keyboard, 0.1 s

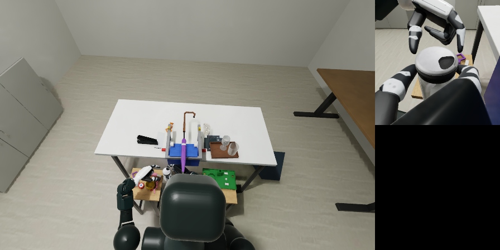R -111 1066 450, -93 34 -12, -10 6 99, 50, tips 10 62 189, 26 129 188, 7 87 132, -14 98 127, -34 112 121. L -160 1068 444, 93 35 9, -12 6 99, 70, tips 8 84 192, -3 154 195, 15 94 146, 37 102 140, 57 114 132. Camera 1134, 2 78 62, 100 -2 0

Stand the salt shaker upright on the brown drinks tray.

R> x11 L> r2 z5
